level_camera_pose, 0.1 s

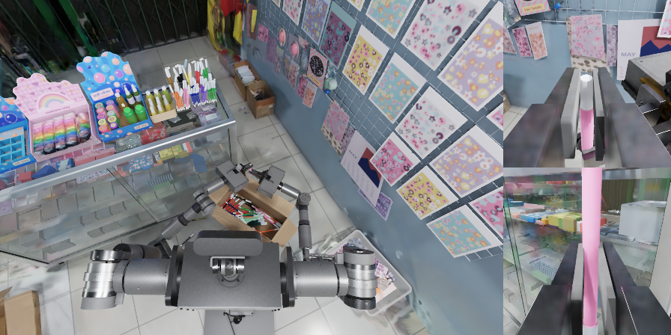R 28 1213 646, -88 -2 48, 48 0 88, 6. L 18 1152 645, 74 24 62, 64 0 -77, 6. Camera 1101, 2 88 48, 100 -2 0
R507803411412498548548500588006 L505788411574524562564500423006

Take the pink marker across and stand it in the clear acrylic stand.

R507803411412498548548500588024 L505788411574525562564500423000
